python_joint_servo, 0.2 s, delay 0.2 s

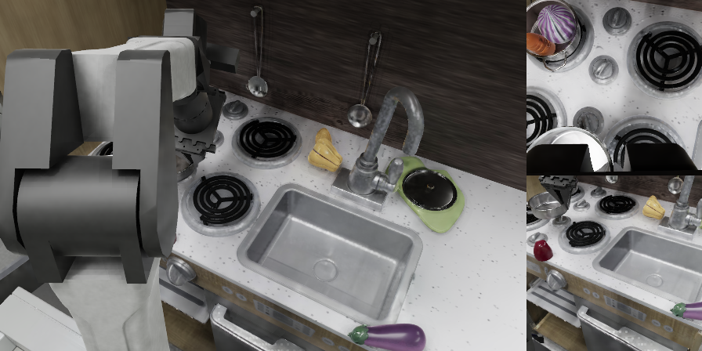R joints 28 105 77 -34 1 13, 361 197 151, 42 21 -88, 27 -96 -10, 4. Camera -24 -131 672, 59 31 -75, 47 -88 0
arm.servo_j([0.481, 1.840, 1.349, -0.590, 0.012, 0.231])
arm.gripper.move(0.004)

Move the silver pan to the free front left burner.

arm.servo_j([0.612, 2.175, 1.806, -0.695, -0.162, -0.076])
arm.gripper.move(0.000)
